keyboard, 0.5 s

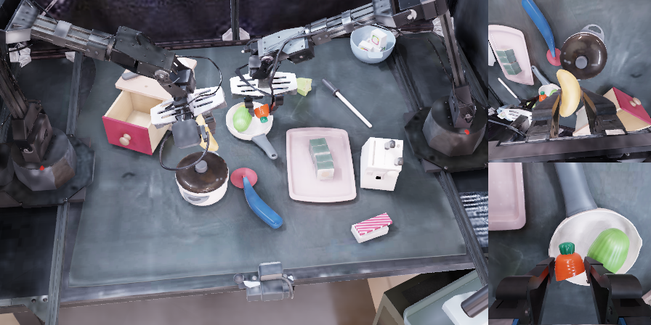R 38 1045 1045, -2 98 20, -100 0 -9, 33. L -92 945 882, 25 96 9, -95 27 -14, 31. Camera 1093, 0 76 65, 100 1 0

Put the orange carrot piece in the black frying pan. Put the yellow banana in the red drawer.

R> f1 x14 L> a112 r29 w77 i13 e20 j8 x20
